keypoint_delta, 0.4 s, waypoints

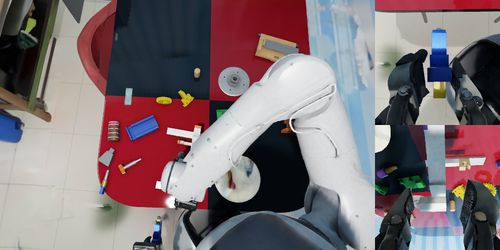R 7 807 55, 6 97 22, -97 1 22, 57. L -119 923 -213, 2 71 70, 100 0 -3, 26. Camera 994, 0 97 22, 100 0 0

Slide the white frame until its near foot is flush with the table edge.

R505503492503498510492498504 L500500500474500501526500499
